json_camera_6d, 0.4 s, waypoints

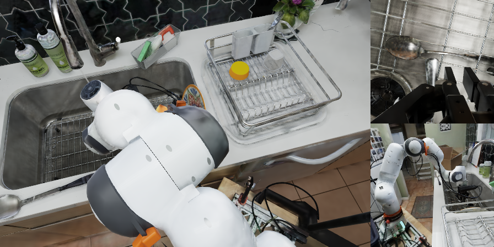R -199 32 982, 21 38 90, 44 79 -43, 18. Camera 748, -2 -47 -88
{"arm": {"position": [-0.199, 0.032, 0.982], "rotation": [0.874, -0.487, -0.003, 0.437, 0.788, -0.434], "gripper": 0.018}}

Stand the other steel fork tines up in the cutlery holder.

{"arm": {"position": [-0.281, 0.064, 0.999], "rotation": [0.876, -0.482, 0.010, 0.437, 0.786, -0.438], "gripper": 0.019}}
